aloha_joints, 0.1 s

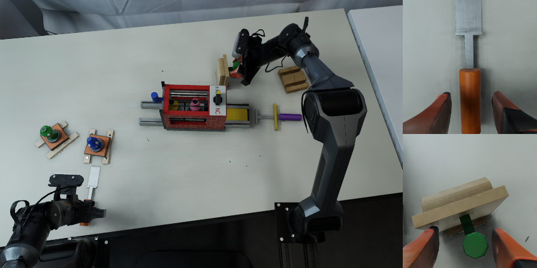R joints -2 128 -94 42 57 -90, 480 -195 86, 22 53 -82, 91 -41 -2, 43. L joints 8 58 -10 -5 39 16, 116 290 48, 16 -4 -99, -20 -98 0, 35. Camera 6 -2 869, 32 -7 -94, -14 -99 2
[0.141, 1.011, -0.183, -0.089, 0.689, 0.282, 0.35, -0.033, 2.229, -1.633, 0.735, 0.998, -1.570, 0.43]

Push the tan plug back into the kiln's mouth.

[0.157, 0.846, -0.214, -0.085, 0.778, 0.287, 0.35, -0.033, 2.225, -1.617, 0.740, 0.962, -1.576, 0.44]
